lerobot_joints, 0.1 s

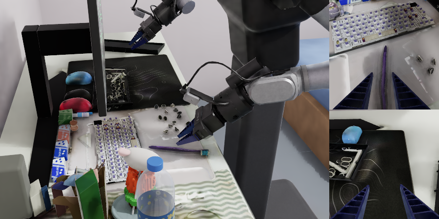R joints 29 -82 18 -90 -45 -18 -59, 293 -542 84, 80 5 -60, 5 -100 -1, 57. L joints 41 18 -26 -129 -6 27 86, 232 138 47, 74 -24 -63, -31 -95 -1, 37. Camera 444 1051 688, -16 -85 -50, -98 18 0
{"right_j1.pos": 29.0, "right_j2.pos": -81.9, "right_j3.pos": 17.6, "right_j4.pos": -89.6, "right_j5.pos": -45.2, "right_j6.pos": -18.2, "right_j7.pos": -59.2, "right_grip.pos": 55, "left_j1.pos": 40.9, "left_j2.pos": 18.5, "left_j3.pos": -26.1, "left_j4.pos": -129.2, "left_j5.pos": -6.1, "left_j6.pos": 26.9, "left_j7.pos": 85.5, "left_grip.pos": 36}

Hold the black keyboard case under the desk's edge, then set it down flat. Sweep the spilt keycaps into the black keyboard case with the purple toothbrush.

{"right_j1.pos": 23.8, "right_j2.pos": -84.8, "right_j3.pos": 23.3, "right_j4.pos": -85.7, "right_j5.pos": -44.6, "right_j6.pos": -17.8, "right_j7.pos": -53.3, "right_grip.pos": 50, "left_j1.pos": 40.9, "left_j2.pos": 18.5, "left_j3.pos": -26.1, "left_j4.pos": -129.2, "left_j5.pos": -6.1, "left_j6.pos": 26.9, "left_j7.pos": 85.5, "left_grip.pos": 35}
